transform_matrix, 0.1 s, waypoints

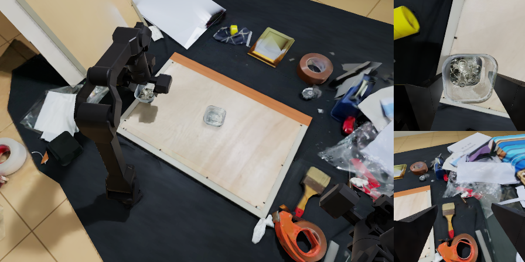R 355 -230 289, 78 0 -62, 1 -100 0, 86. L 263 445 93, -1 0 -100, 55 -84 0, 66. Camera 50 -28 822, 29 30 -91, 72 -70 0
right matrix: 0.625 0.007 0.781 0.355 0.007 -1.000 0.004 -0.230 0.781 0.003 -0.625 0.289; gripper: 0.086
left matrix: 0.836 0.548 -0.011 0.263 0.548 -0.837 -0.005 0.445 -0.012 -0.002 -1.000 0.093; gripper: 0.066

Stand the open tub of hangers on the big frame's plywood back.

right matrix: 0.625 0.008 0.781 0.355 0.006 -1.000 0.005 -0.230 0.781 0.002 -0.625 0.289
left matrix: 0.852 0.523 -0.009 0.298 0.523 -0.852 -0.005 0.424 -0.010 -0.001 -1.000 0.074; gripper: 0.062
